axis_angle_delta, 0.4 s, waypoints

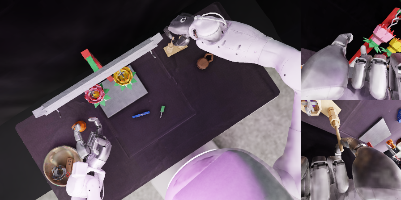R 592 -246 153, 1 17 -99, -99 14 1, 5, tips -44 -87 190, -42 -99 190, -27 -77 97, -7 -80 91, 11 -88 81. L 495 226 279, 93 -18 32, -12 -97 -19, 34, tips -50 74 194, -49 116 194, -27 77 97, -6 80 92, 12 87 83. Camera 379 24 1045, 6 -5 -100, -58 -81 0

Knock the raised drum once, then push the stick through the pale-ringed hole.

right position: -0.4 0.4 4.4; rotation: 0.93 0.29 -0.23 2.4; gripper: 0.0; middle: 0.0 0.0 0.0
left position: -0.5 -2.4 -0.9; rotation: 0.76 -0.65 -0.09 14.0; gripper: 3.6; thumb: 0.0 0.0 0.0; index: 0.0 0.0 0.0; ring: 0.0 0.0 0.0
